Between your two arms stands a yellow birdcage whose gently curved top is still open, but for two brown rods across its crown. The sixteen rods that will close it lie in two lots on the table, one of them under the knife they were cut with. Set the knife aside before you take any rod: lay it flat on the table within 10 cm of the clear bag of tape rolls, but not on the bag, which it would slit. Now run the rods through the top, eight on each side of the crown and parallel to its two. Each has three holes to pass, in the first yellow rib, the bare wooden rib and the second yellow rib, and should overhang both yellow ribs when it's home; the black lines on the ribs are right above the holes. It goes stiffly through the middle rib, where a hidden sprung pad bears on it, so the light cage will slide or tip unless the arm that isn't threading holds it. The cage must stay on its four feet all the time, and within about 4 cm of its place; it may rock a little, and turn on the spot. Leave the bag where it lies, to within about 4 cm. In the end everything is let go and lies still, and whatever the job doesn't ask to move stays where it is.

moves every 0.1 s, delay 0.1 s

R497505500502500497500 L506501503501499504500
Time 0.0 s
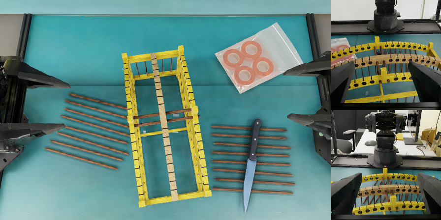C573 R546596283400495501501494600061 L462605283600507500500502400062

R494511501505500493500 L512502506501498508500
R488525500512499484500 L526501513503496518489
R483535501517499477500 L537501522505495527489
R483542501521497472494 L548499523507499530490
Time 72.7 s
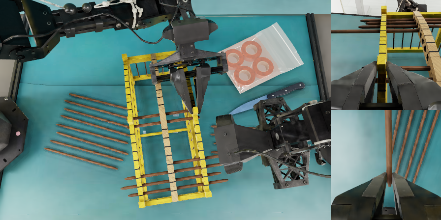C573 R550640269501600500485500599005 L517631287515530406401502485009

R495500499 L500512500
R498499500 L500513500
L500512500
L500512500
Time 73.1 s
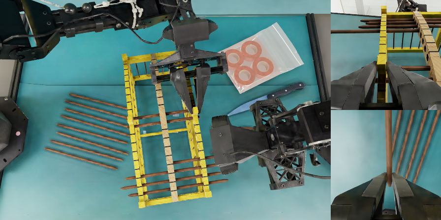C573 R549640269501600500485500599005 L517631287515530406401502485009

L500512500
L500512500
L499512499
L499512500
L500512500
L499513500
L500513500
L500512500
L500512500
L500512500
L500512500
L500511500
R493500499 L500512500
R486500497 L500513500
R479501496 L500512500
R477502495 L500513499
R476502496 L500512500
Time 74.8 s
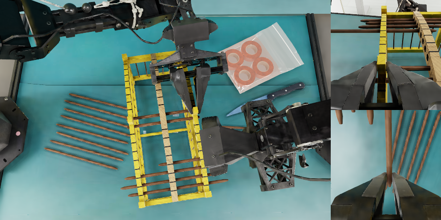C573 R543640268499600500485500599005 L517631287515530406401502485009

R477501496 L500511500
R483501497 L500512500
R488501497 L500513500
R491501498 L500512500
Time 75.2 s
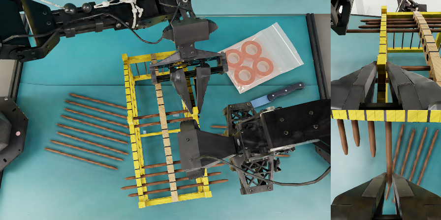C573 R536640267499600500485500599004 L517631287515530406401502485009

R492501498 L500512500
R493501499 L500512500
R495501499 L500513500
R497500499 L500512500
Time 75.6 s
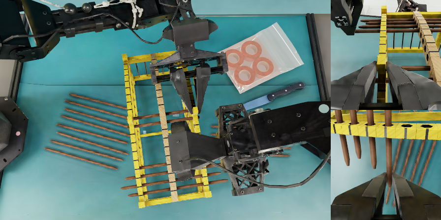C573 R532640267499600500485500599004 L517631287515530406401502485009

L500511500
L500512499
L500512500
R502500499 L500511500
L500513500
L500512500
L500511500
L500511500
L500512500
L500512500
L500512500
L500512500
L500512501
L500512500
L500512500
L500512500
R493500499 L500511500
R486500497 L500511500
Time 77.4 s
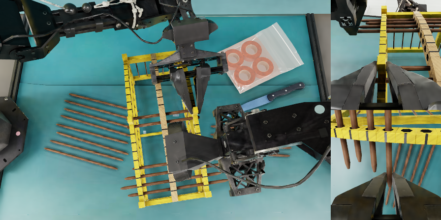C573 R532640267500600500485500599004 L517631287515530406401502485009

R481500497 L500512500
R479499497 L500513500
R484500498 L500513499
R490499499 L500513500
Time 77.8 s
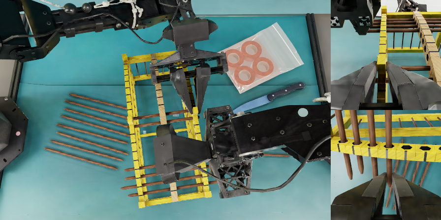C573 R527640266501600501485500599004 L517631287515530406401502485009

R495499499499500502514 L500512500
R496499500499500502507 L500512500
R497500500 L500512500
R497500500 L500511501
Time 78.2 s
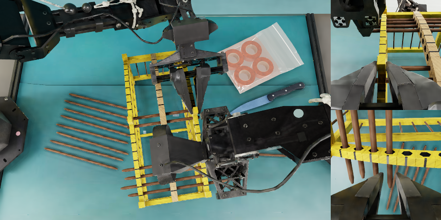C573 R526640265501600500485500599012 L517631287515530406401502485009

R504494502 L500512500
R511489503 L500512500
R533491506 L500512500
R551495508 L500512500
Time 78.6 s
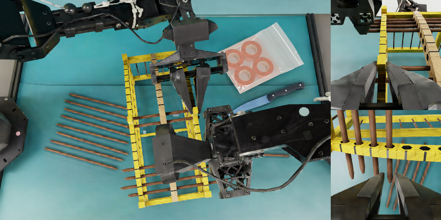C573 R529639266501600500485500599011 L517631287515530406401502485009

R563513509500503501500 L500512500
R566527507499507502500 L500512500
R566540506499509502500 L500512500
R565544504499509502500 L500512500
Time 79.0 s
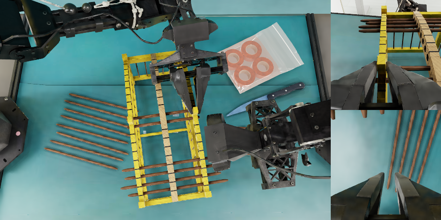C573 R550643269499600500491500600011 L517631287515530406401502485009

R562545504499508501505 L500511500
R560545504499508501505 L500512500
R547543503500506500500 L500512500
R535542501500504500500 L500512500
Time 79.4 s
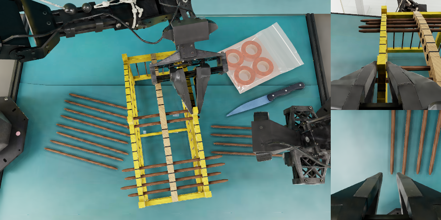C573 R570658271497600499502501600015 L517631287515530406401502485009

R522540500 L500512500
R514539501 L500511500
R509533500 L500512500
R507527500 L500513500
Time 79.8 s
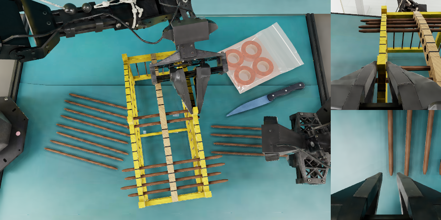C573 R576670271495600498505502600015 L517631287515530406401502485009

R506517500 L500512500
R506510500 L500511500
R507506501 L500512500
R506505501 L500511500
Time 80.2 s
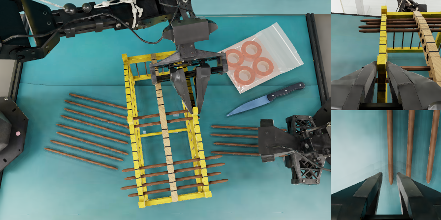C573 R576674271495600498506502600015 L517631287515530406401502485009

R507506501 L500512500
R507506500 L500513500
R505504500 L500512500
R503502500 L500512500
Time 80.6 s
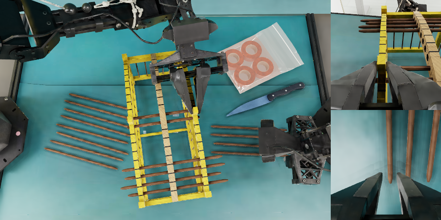C573 R577675271496600499505502600015 L517631287515530406401502485009

L500512500
L500513500
L500512500
L500512500
L500512500
L500511500
L500512500
L500511500
L500512500
L500513500
L500512501
L500512500
L500512500
R499503499500500499500 L500512500
R498507498500500498500 L500513501
R498507498 L500511500
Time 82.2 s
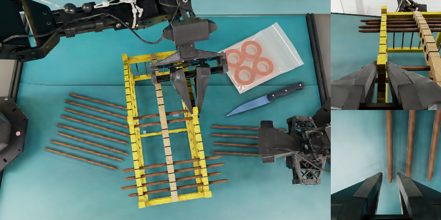C573 R578676271498600499505501600015 L517631287515530406401502485009

R497505498501500499500 L500512500
R496503499 L500512500
R496502499 L500513500
R495502499 L500512499
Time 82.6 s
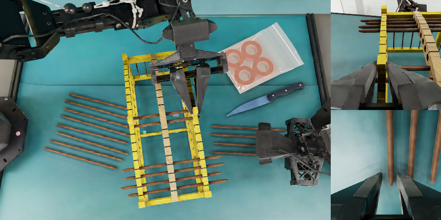C573 R579678271500600500506500600016 L517631287515530406401502485009

R495502499 L500511500
R495501499 L500511500
R496502499 L500512500
R496502499 L500512500
R496501499500500500484 L500512500
R496501499500500500484 L500512500
R500500500500500500494 L500512500
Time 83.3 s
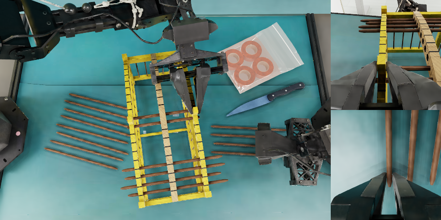C573 R578678271500600500505500600005 L517631287515530406401502485009

L500511500
L500512500
L500512500
L500511500
L500512501
L500513500
L500512500
L500511500
R498491500 L500512500
R498482501 L500512500
R494464503500499501496 L500512500
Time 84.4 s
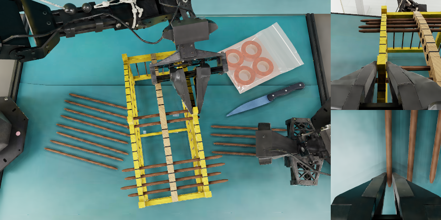C573 R579677271501600500505500600005 L517631287515530406401502485009

R490450505500497501496 L500511500
R489436510500492501496 L500512500
R490428515501488501496 L500512500
R490431516501489502496 L500512500
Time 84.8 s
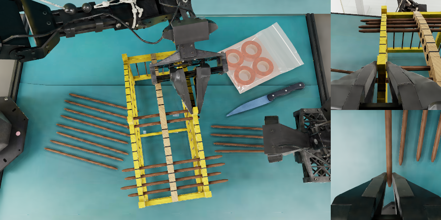C573 R578660273502600500498500600005 L517631287515530406401502485009

R490438514501490502496 L500513500
R484455508500494502496 L500512500
R478469502500496501496 L500511500
R476482499 L500511501
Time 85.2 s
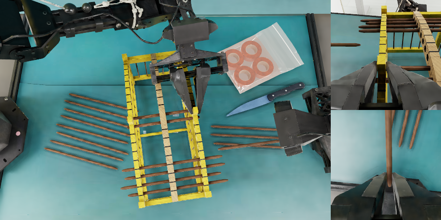C573 R575642276501600501486499599005 L517631287515530406401502485009

R478488498 L500512500
R485493499 L500512500
R490494500 L500512500
R494495501 L499513500
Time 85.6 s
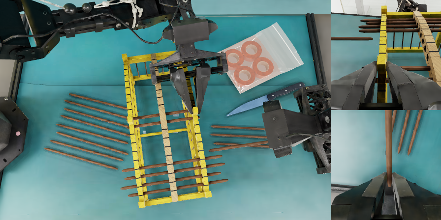C573 R570640276502600501485499599005 L517631287515530406401502485009

R494494500 L500511500
R495495500 L500512500
R496496501 L500512500
R497498501 L500512500
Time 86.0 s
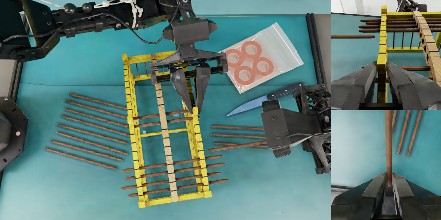C573 R569639276501600501485499599005 L517631287515530406401502485009

R499499501 L500512500
L500513501
L500512500
L500512500
L500512500
L500512500
L500512500
R498499499500501501496 L500513500
R496499500 L500512500
R495499499 L500511500
